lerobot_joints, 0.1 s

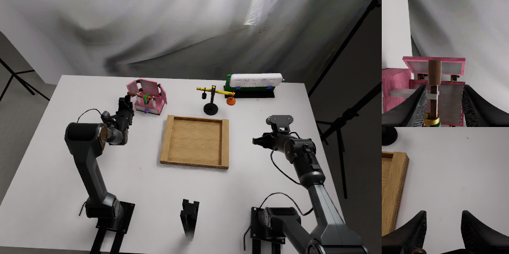R joints 2 58 -42 0 42 0, 269 -282 215, 58 4 -81, 5 -100 -1, 35. L joints 8 118 -41 -1 -64 -89, 475 310 135, 99 5 -12, 12 -1 99, 36. Camera -119 -6 930, 51 2 -86, 5 -100 0
{"right_j1.pos": 1.9, "right_j2.pos": 57.6, "right_j3.pos": -42.0, "right_j4.pos": 0.1, "right_j5.pos": 42.1, "right_j6.pos": 0.1, "right_grip.pos": 35, "left_j1.pos": 8.1, "left_j2.pos": 118.0, "left_j3.pos": -41.4, "left_j4.pos": -0.9, "left_j5.pos": -64.4, "left_j6.pos": -89.3, "left_grip.pos": 36}

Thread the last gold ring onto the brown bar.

{"right_j1.pos": 1.9, "right_j2.pos": 57.6, "right_j3.pos": -42.0, "right_j4.pos": 0.1, "right_j5.pos": 42.1, "right_j6.pos": 0.1, "right_grip.pos": 36, "left_j1.pos": 7.6, "left_j2.pos": 110.0, "left_j3.pos": -37.3, "left_j4.pos": -1.1, "left_j5.pos": -50.1, "left_j6.pos": -79.2, "left_grip.pos": 36}
